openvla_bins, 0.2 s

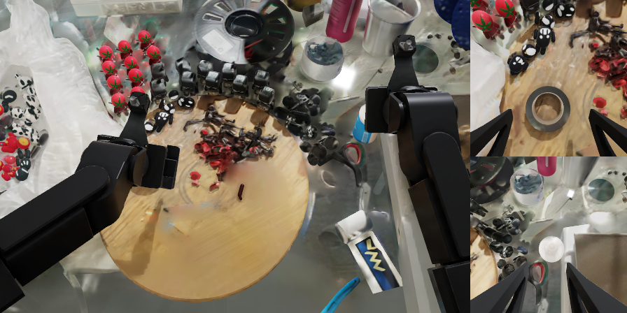R 240 -82 834, -3 -17 99, 100 -2 2, 41. L -148 7 864, 11 -3 99, 98 16 -11, 83. Camera 820, 0 -50 -86

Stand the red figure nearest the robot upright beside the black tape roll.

128 128 128 128 128 128 107 116 95 132 118 133 138 109
